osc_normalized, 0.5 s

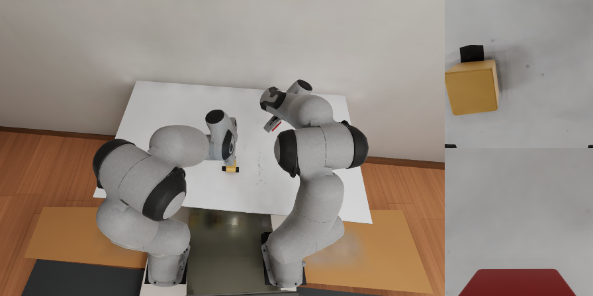R 550 -229 104, -2 27 -96, 76 -63 -19, 46. L 398 -33 128, 8 -30 -95, 99 -9 11, 77. Camera -134 26 1067, 49 0 -87, 1 -100 1

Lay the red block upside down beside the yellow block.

[-0.100, 0.107, 0.096, 0.499, 0.029, -0.021, 0.97, 0.157, -0.045, 0.118, -0.464, -0.199, -0.200, -1.00]
